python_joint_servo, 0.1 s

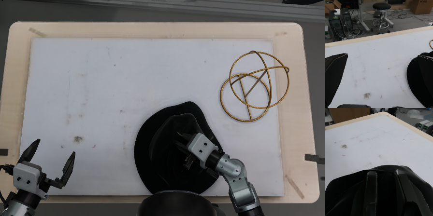R joints -13 -14 17 -11 1 16 40, 264 4 168, 50 81 -32, 85 -53 -2, 14. L joints 3 20 67 -45 -16 55 -72, 202 278 287, 92 -29 -26, -30 -95 1, 81. Camera 105 33 1074, 25 1 -97, 5 -100 0
right.servo_j([-0.232, -0.241, 0.292, -0.184, 0.025, 0.275, 0.703])
right.gripper.move(0.014)
left.servo_j([0.051, 0.340, 1.174, -0.781, -0.285, 0.965, -1.251])
left.gripper.move(0.081)

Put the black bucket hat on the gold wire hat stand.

right.servo_j([-0.244, -0.242, 0.298, -0.182, 0.017, 0.276, 0.706])
right.gripper.move(0.000)
left.gripper.move(0.082)
